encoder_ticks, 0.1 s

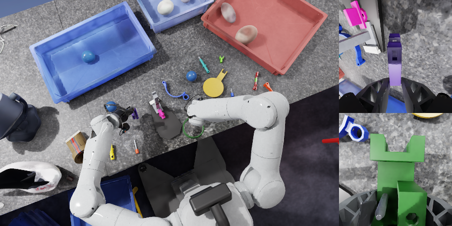R joints 39 -73 -67 -112 -152 -11 -38, 382 -172 90, 14 -16 -98, -63 -78 3, 44. L joints 13 -42 3 -76 52 -40 -11, 563 134 99, 36 -54 -76, 12 83 -54, 14. Camera 191 77 1257, 22 -10 -97, -41 -91 0
2489,1214,1288,770,323,1924,1618,44,2201,1575,2084,1187,2644,1595,1927,14

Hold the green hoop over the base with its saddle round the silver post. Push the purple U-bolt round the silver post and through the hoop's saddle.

2494,1200,1301,779,304,1953,1616,0,2195,1568,2104,1208,2627,1606,1974,0
